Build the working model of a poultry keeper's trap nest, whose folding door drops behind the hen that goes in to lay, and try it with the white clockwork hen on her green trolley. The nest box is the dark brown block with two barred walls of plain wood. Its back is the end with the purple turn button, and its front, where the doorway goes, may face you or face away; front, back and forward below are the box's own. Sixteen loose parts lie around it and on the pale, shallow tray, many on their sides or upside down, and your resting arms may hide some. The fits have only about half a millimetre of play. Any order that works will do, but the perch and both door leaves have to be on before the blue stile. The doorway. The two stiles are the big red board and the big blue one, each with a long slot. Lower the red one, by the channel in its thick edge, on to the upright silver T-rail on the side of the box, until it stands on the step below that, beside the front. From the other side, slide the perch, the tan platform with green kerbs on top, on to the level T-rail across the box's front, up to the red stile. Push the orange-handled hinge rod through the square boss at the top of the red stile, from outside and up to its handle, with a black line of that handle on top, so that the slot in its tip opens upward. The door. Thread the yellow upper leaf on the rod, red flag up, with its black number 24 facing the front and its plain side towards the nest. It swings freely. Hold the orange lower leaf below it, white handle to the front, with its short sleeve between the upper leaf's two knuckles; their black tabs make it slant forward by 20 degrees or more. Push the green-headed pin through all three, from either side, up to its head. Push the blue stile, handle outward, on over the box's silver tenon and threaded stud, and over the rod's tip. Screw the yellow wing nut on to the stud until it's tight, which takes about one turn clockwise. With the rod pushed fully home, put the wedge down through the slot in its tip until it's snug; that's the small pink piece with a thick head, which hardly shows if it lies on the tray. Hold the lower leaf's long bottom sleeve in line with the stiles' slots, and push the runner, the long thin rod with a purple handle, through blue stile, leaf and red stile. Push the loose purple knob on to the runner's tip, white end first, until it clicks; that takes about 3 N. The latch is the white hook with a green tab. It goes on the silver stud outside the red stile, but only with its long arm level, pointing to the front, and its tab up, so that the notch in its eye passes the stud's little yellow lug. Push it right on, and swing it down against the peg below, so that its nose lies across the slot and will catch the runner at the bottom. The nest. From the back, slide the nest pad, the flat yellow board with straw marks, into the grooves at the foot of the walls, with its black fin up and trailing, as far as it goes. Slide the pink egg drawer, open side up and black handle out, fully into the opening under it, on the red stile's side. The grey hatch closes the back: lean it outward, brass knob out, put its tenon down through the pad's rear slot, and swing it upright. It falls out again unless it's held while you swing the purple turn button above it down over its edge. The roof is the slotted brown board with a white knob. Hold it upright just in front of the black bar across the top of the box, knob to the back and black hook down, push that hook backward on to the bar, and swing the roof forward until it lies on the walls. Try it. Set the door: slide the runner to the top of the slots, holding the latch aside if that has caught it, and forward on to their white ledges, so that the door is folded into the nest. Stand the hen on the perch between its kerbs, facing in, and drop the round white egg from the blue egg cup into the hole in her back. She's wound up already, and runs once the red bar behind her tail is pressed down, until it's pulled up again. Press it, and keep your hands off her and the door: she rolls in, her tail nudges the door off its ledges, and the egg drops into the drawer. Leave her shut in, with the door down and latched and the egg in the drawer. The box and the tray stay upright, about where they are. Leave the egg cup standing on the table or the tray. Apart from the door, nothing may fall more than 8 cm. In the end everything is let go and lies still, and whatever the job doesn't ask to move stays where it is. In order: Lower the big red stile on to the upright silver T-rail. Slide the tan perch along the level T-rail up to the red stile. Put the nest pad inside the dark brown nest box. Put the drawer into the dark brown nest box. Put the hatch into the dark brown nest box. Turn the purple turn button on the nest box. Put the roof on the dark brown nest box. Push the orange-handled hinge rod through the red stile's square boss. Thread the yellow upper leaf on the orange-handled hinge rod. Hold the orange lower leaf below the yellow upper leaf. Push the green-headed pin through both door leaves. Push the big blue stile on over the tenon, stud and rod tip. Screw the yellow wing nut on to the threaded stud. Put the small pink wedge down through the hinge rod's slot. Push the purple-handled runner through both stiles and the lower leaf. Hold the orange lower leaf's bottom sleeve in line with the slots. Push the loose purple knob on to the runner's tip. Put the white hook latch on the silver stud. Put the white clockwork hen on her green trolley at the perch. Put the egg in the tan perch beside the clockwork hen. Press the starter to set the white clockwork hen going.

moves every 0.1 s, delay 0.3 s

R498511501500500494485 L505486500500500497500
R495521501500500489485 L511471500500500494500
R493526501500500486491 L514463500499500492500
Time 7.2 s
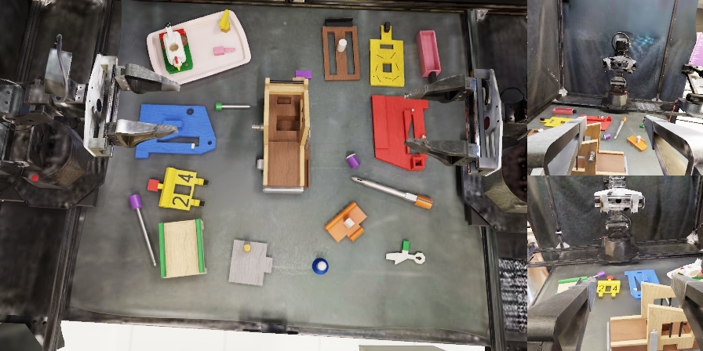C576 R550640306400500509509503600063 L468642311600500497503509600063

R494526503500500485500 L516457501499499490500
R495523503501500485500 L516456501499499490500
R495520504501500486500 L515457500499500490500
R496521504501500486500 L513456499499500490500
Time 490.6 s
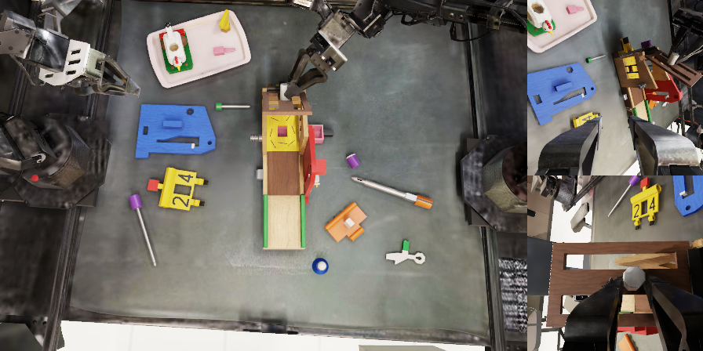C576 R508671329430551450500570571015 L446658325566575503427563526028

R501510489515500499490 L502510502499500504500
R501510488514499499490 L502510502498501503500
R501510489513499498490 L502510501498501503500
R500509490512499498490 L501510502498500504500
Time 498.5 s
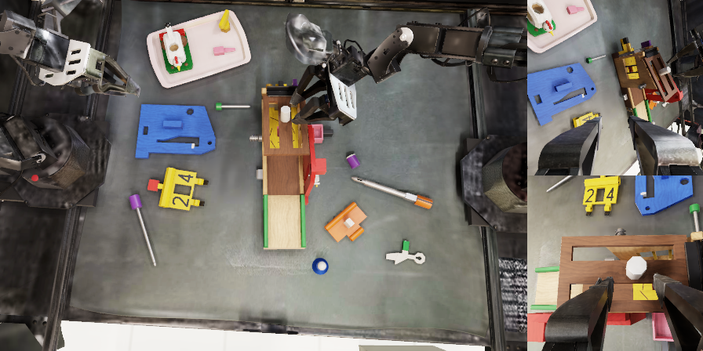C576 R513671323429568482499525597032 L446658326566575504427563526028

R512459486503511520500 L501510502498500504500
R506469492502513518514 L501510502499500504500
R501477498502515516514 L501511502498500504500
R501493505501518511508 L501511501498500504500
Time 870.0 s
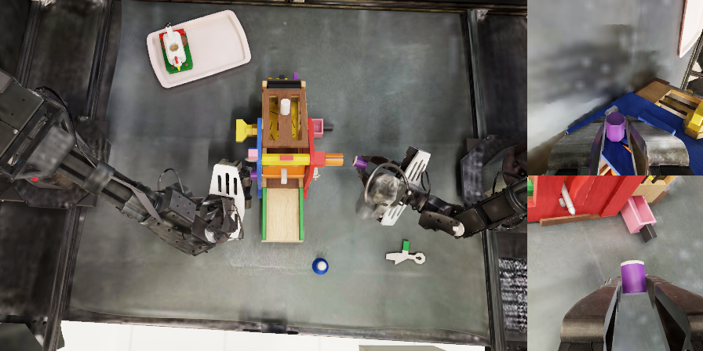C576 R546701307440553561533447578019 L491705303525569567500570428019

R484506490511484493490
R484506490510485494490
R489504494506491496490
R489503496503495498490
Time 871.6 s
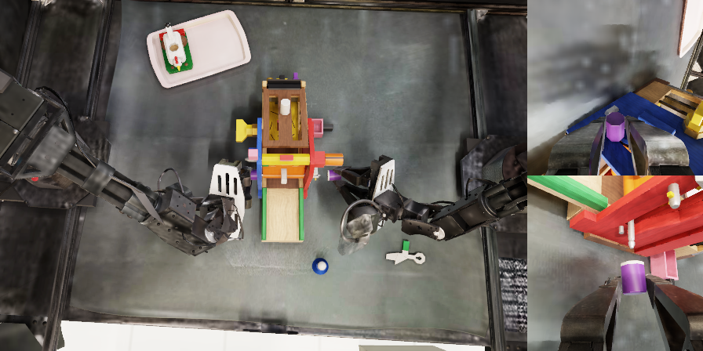C576 R534704302429549551500428570019 L491705303525569567500570428019

R497500499
R497500498
R497500499
R497500498
R497500499
R497500499
R497500499
R497499499
R497500499
R497500499
R497500499
R497499499
R497500499
R497500499
R497499499
R497500499
R497500498
R497499499
R497500498
R495499498499501501490
R493498498498501502490
R492499499
R492499500
R492499499
R492499498
R493499499
R496500499
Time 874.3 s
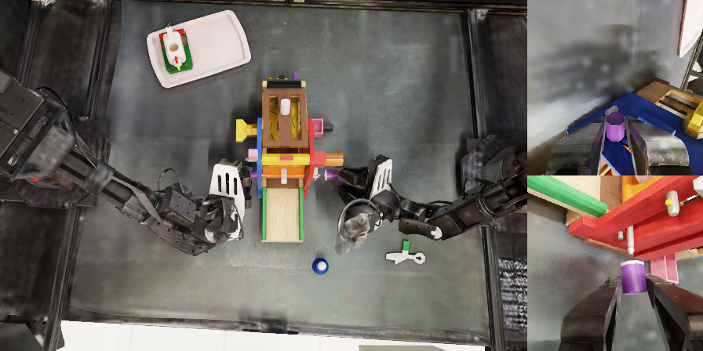C576 R532704302429549551501429570019 L491705303525569567500570428019

R496500499
R496500499
R496500499
R496500499
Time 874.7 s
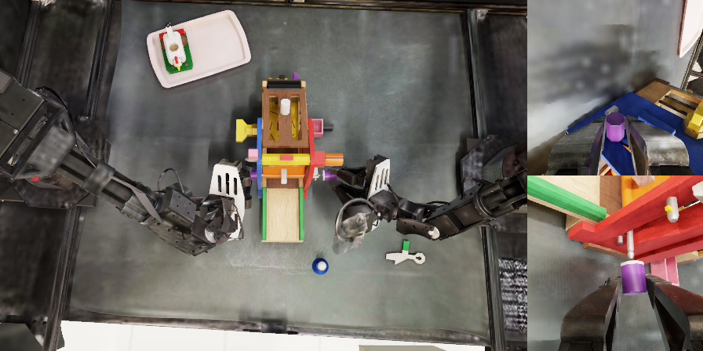C576 R531704302429549551501429570019 L491705303525569567500570428019

R497500499
R497500499
R496499498
R496499499
R496499498
R496499498
R497500499
R497500499
R497500499
R497499499
R497500499
R497499499
R497499499
R497500499
R497500499
R497500499
R497500499
R497500499
R497499499
R496500499
R495500499
R494499499
R493499499499502501490
R492499499
R493500499
R494499500
R493500499
R493500499
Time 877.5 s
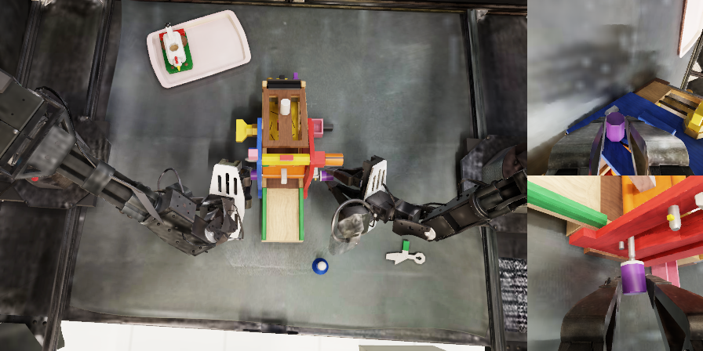C576 R530704301430549551502429571019 L491705303525569567500570428019

R492499499
R492499498
R492499499
R492499499
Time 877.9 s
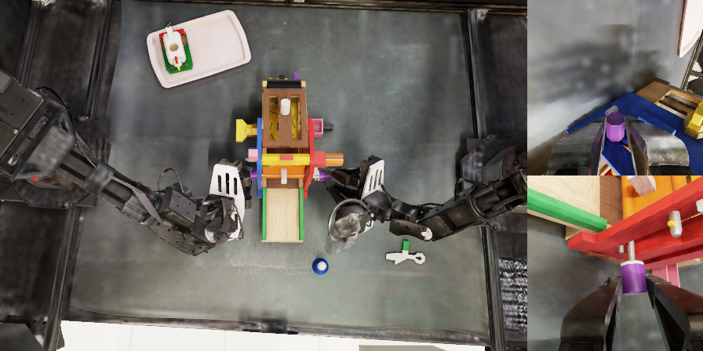C576 R529704302430549552502429571019 L491705303525569567499570428019

R491499499
R491499499
R491498499
R492499499
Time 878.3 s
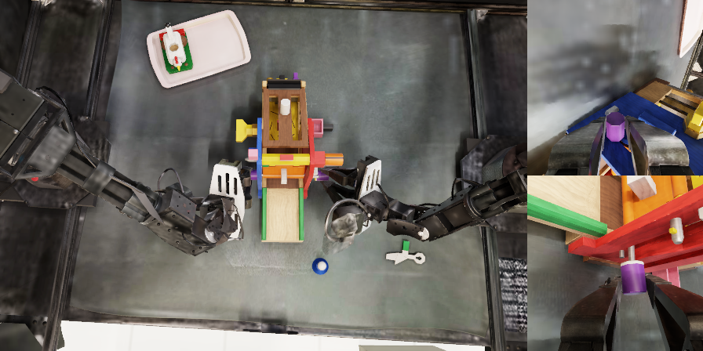C576 R527704302430549552502429571019 L491705303525569567499570428019

R490498499
R489498498
R500500500500500500490
R500500500
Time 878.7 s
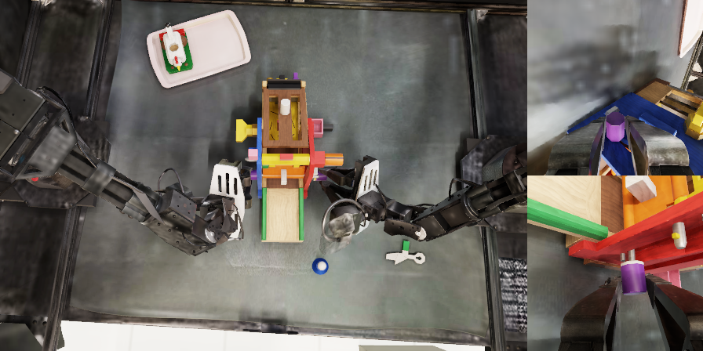C576 R527705302430550552502429571019 L491705304525570567499570428019

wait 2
R499500500500500500519
R499500500500500500519
R499500500500500500515
hold
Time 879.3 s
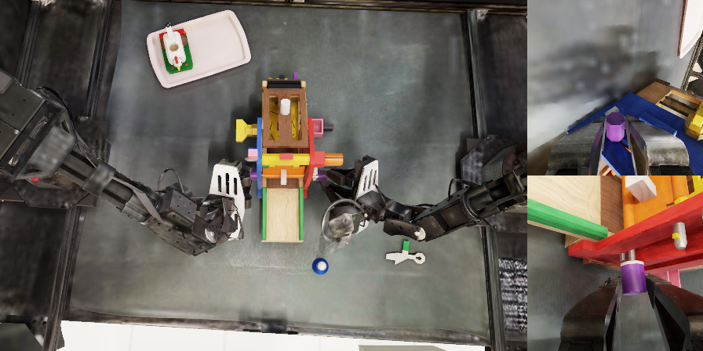C576 R527705302430550552502429570021 L491705304525569567499570428019

L501498500
hold
hold
R507494493
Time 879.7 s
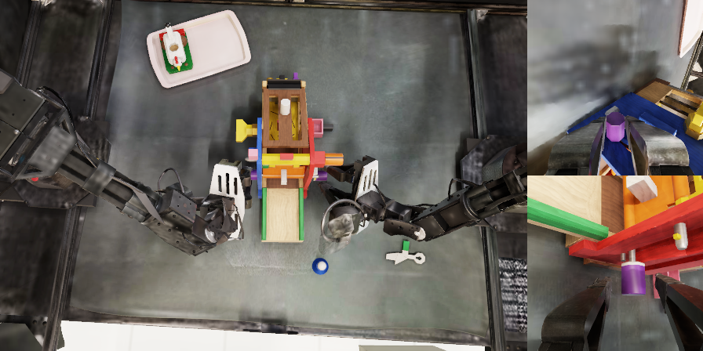C576 R527705302431550552501429570036 L491705304525569567499570428019

R515489487
R520480481
R522476479500501500500
R524468479500503498500
R525461478499504496500
R529458472495503492500
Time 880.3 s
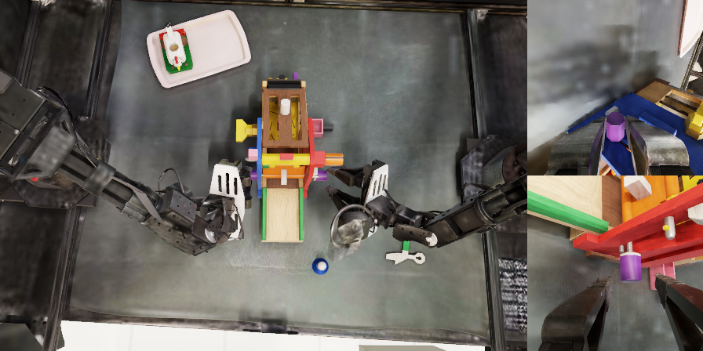C576 R532699297431550553502428570036 L491705304525569567499570428019

R532459467491502489500
R532467466489499488500
R530476468489497487500
R525482472490496489500
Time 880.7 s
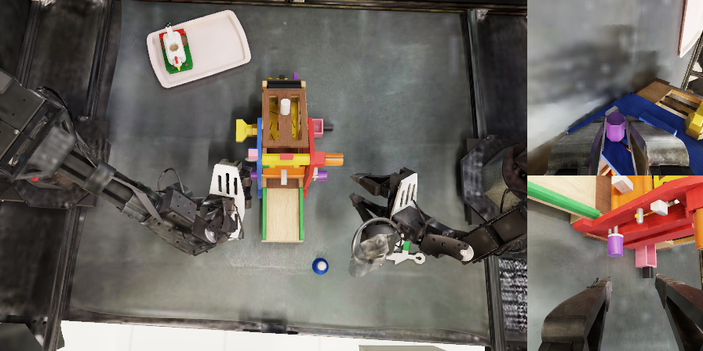C576 R542686290438557554496429570036 L491705304525569567499570428019

R525484472490494489500
R526485470490492488500
R521487474491493491500
R520491477492491490500
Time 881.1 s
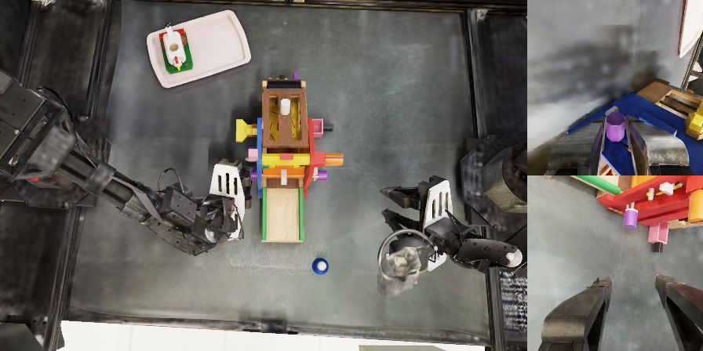C576 R553679282446571545482438576036 L491705304525569567499570428019

R522494477493488488500
R519502482495487486500
R514510487497486484500
R510516493498486484500
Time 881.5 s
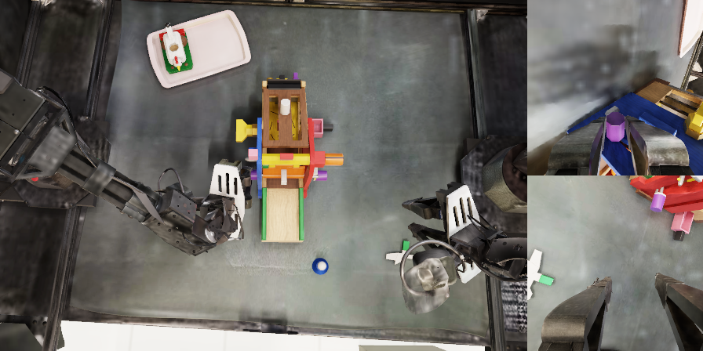C576 R561676275454582534466448578036 L491705304525569567499570428019

R507519496497486484500
R507522498497486485500
R508524498497485484500
R509524498496484485500
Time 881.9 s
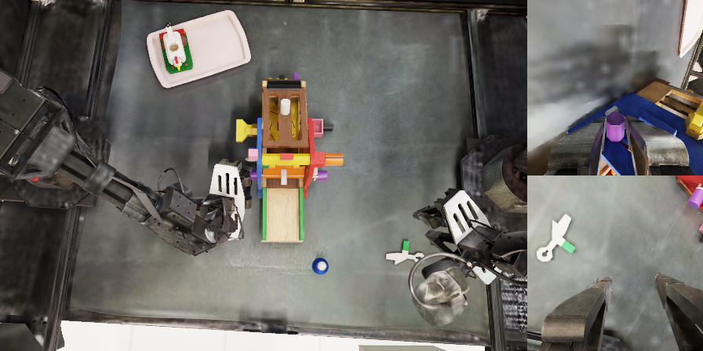C576 R566680273465590525442458570036 L491705304525569567499570428019

R509524497495484485500
R509524496494484486500
R508523496493484487500
R507522495491484489500
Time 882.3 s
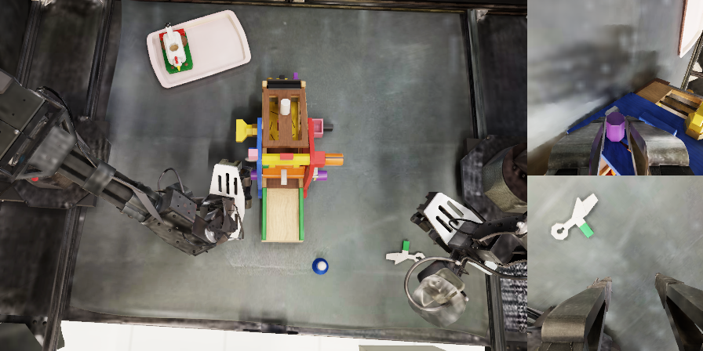C576 R569687273478596517423472557036 L491705304525569567499570428019

R507521495490484490500
R505520494489484492500
R504519494488484493500
R502519494487484496500
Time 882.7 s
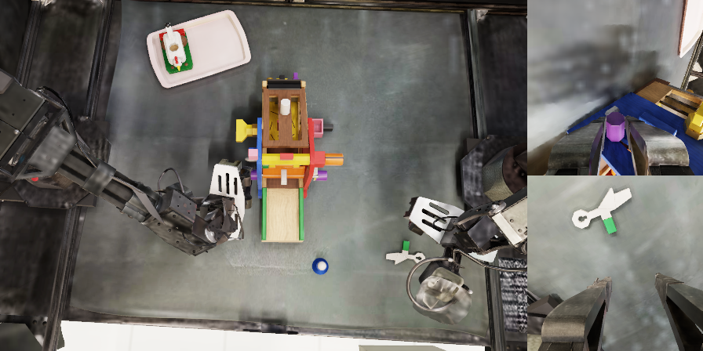C576 R571694272489599505409488540036 L491705304525569567499570428019

R500517494487486497500
R500513495491492498500
R500511496494496499500
R501511495496498499500
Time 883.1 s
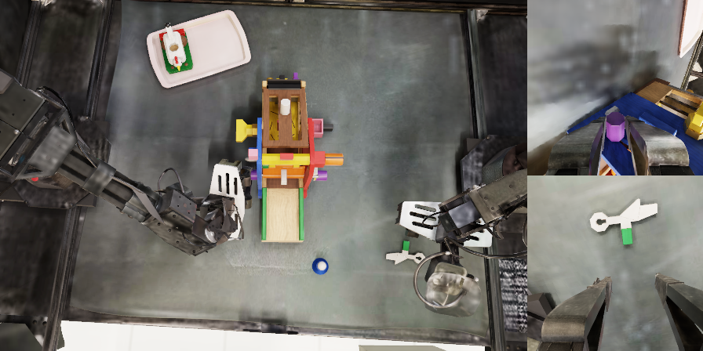C576 R571700271495599490402497520036 L491705304525569567499570428019

R501511496497498499500
R500511496497498500500
R500511497497498500500
R501510498
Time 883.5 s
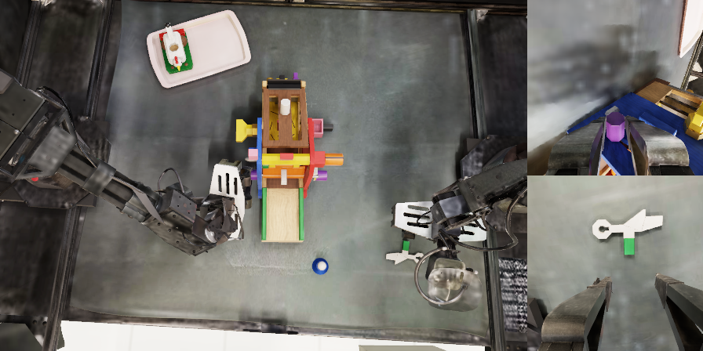C576 R571702270496599485401499516036 L491705304525569567499570428019

R502508498
R501505498
R502504499
R502503498
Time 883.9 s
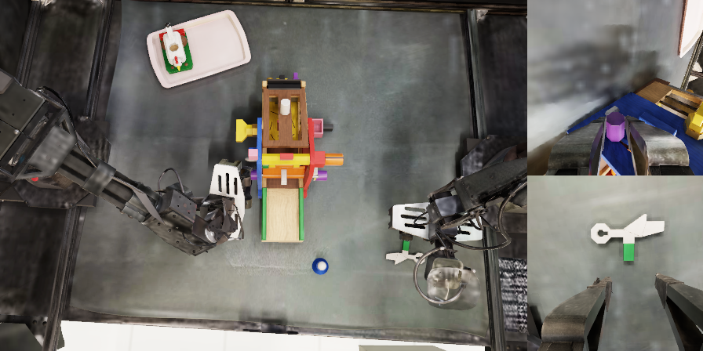C576 R571705270496598483401498514036 L491705304525569567499570428019

R503504499
R502503498
R502503498
R502503498
R502503498
R502503499
R502503499
R502503498
R502503498
R502503498
R502503498
R502503498
R502503498
R502503498
R501503499
R501502499
hold
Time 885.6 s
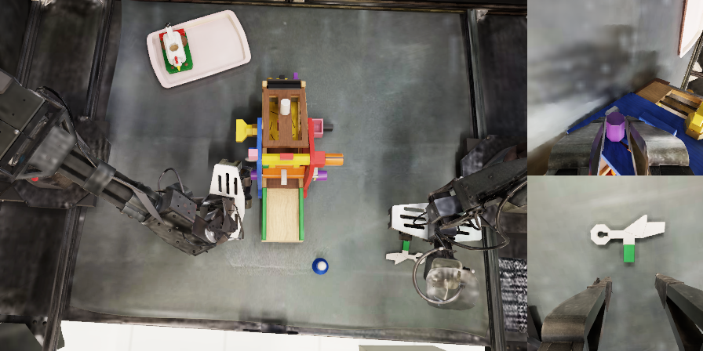C576 R571705269496598483401499514036 L491705304525569567499570428019

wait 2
R501504499 L500497500501500500508
R500506498 L500496501503500500500
R500508498 L500495501504500500500
R501506499 L499496500504500500500
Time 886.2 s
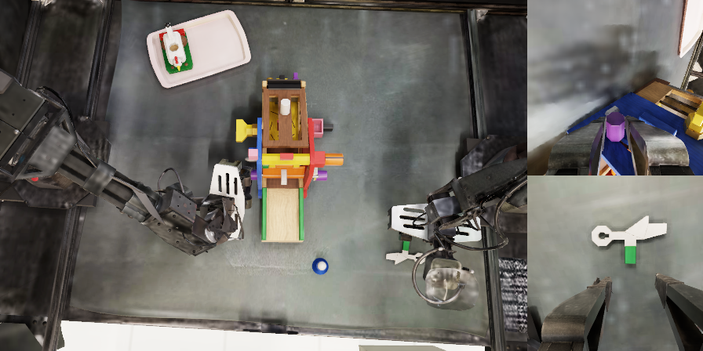C576 R571706269497598483401499514036 L491705304525569567499570428019

R501506498 L499497501504500500500
R501507497 L499497501505500500500
R501508497 L499497501506500500500
R501506497 L499499501504500500500
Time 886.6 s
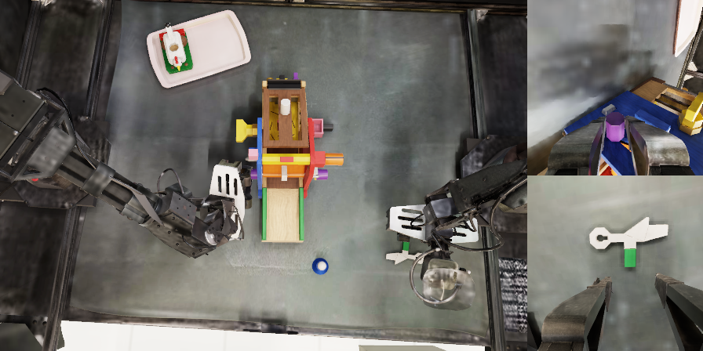C576 R571708269497598483401499515036 L491703304525567569500572430019

R501506498 L499500501505500500500
R501507498 L498499501506500500500
R501507498 L498499500506500501500
R500507497 L498498500507500501500
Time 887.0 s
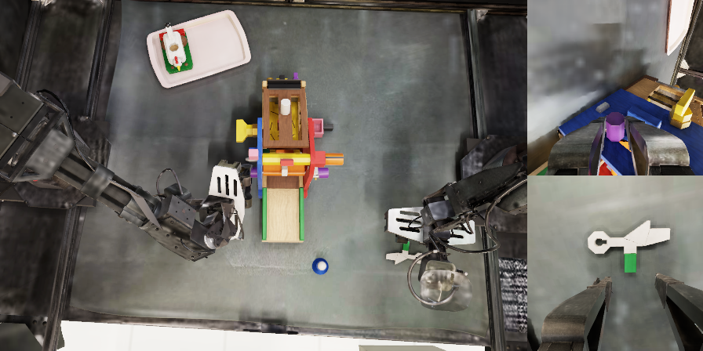C576 R571710269497598483401499515036 L491701304525564572500575433019

R501508497 L498498500509500500500
R501508498 L498498500509500501500
R501506498 L498498499509501501500
R501505498 L498497499510500501500
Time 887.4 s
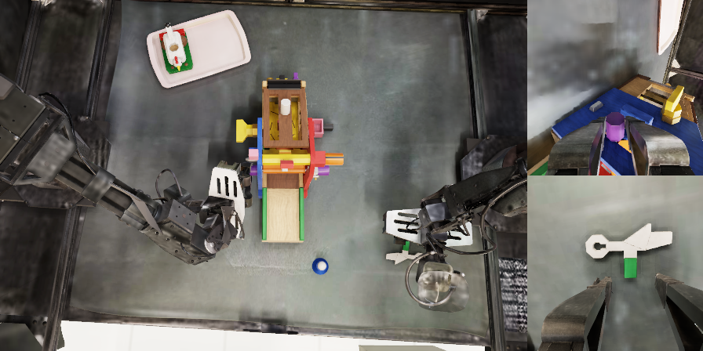C576 R570713268497598483401499515036 L491699305525559577501579439019

R501504498 L498498499509501501500
R501504498 L498498498509501500500
R502504498 L498498498510501500500
R501503498 L497498498511500501500
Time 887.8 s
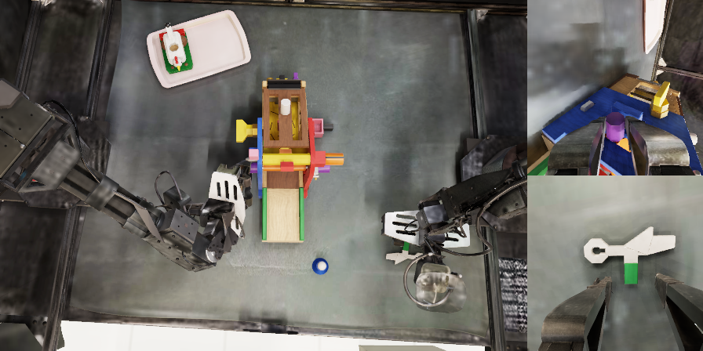C576 R570715268497598483401499515036 L491696305524552582501584446019

R501502499 L497498498512500501500
L498497498512501500500
L498497498511501500500
R502500500 L497496498512501500500
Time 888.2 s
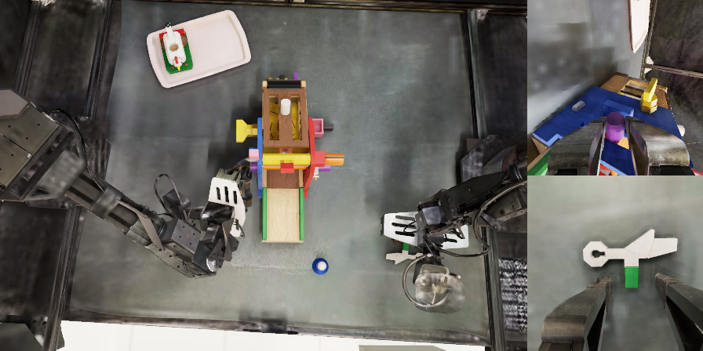C576 R570716267497598483401499515036 L491694305524543587501590456019

L497496498514501500500
L497495498515501500500
L497495498515500500500
L498494498514500500500
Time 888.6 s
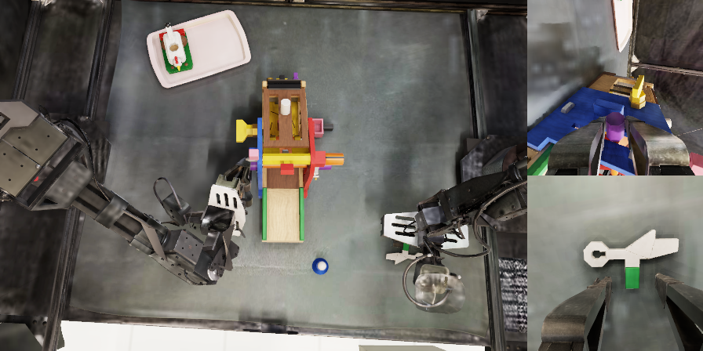C576 R571716267497598483401499515036 L491691305525531592501595467019

L497494499514500501500
L497494500513500501500
L497495500514500501500
L497495500512500501500
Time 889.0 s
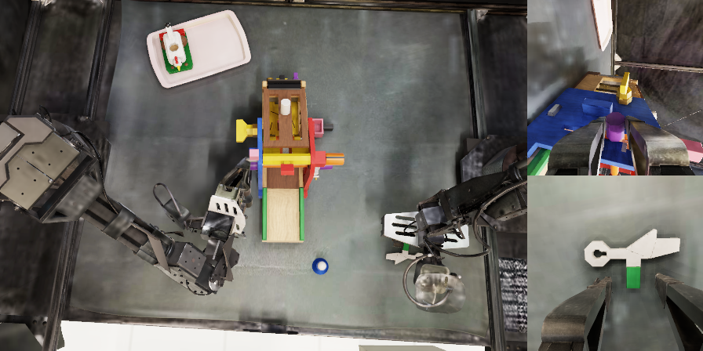C576 R571716268497598483401500514036 L491688305525517595502598482019

L497495499511500501500
L497497499508500502500
L496501499506500502500
L497504499504500502500
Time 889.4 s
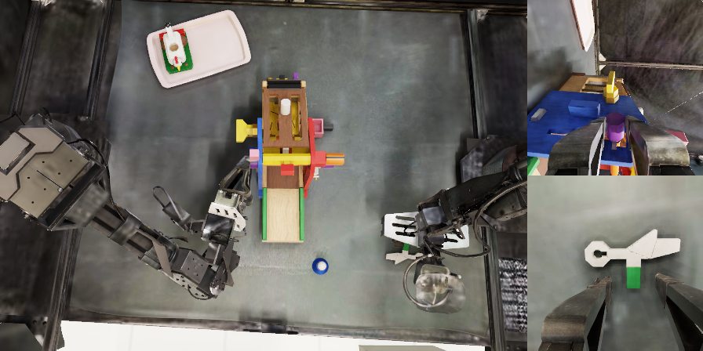C576 R571716267497598483401499514036 L491684305525506597502600494019

L497504499503500502500
L496506499502500502500
L497505499502500502500
L497505499502501502500
